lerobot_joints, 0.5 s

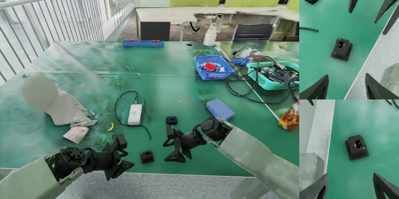R joints -29 -42 45 110 -16 -39 57, 480 -10 72, -1 74 -67, 100 -2 -4, 62. L joints 4 63 -26 -128 43 38 21, 438 140 92, 37 -68 -63, -87 -48 2, 51. Torso joints -450. Base. Camera 155 61 624, 77 0 -64, -1 -100 0
{"right_j1.pos": -28.7, "right_j2.pos": -42.0, "right_j3.pos": 44.7, "right_j4.pos": 109.9, "right_j5.pos": -15.8, "right_j6.pos": -38.9, "right_j7.pos": 57.4, "right_grip.pos": 69, "left_j1.pos": 3.7, "left_j2.pos": 63.3, "left_j3.pos": -25.9, "left_j4.pos": -127.8, "left_j5.pos": 43.3, "left_j6.pos": 38.4, "left_j7.pos": 21.1, "left_grip.pos": 56, "t1.pos": -450.0, "forward.pos": 0.0, "left.pos": 0.0, "turn_left.pos": 0.0}

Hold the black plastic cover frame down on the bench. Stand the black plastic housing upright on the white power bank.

{"right_j1.pos": -35.8, "right_j2.pos": -38.2, "right_j3.pos": 51.1, "right_j4.pos": 100.3, "right_j5.pos": -13.9, "right_j6.pos": -29.7, "right_j7.pos": 65.6, "right_grip.pos": 70, "left_j1.pos": 16.0, "left_j2.pos": 58.5, "left_j3.pos": -36.9, "left_j4.pos": -116.5, "left_j5.pos": 33.2, "left_j6.pos": 31.3, "left_j7.pos": 37.1, "left_grip.pos": 57, "t1.pos": -450.0, "forward.pos": -0.2, "left.pos": -0.2, "turn_left.pos": 0.0}
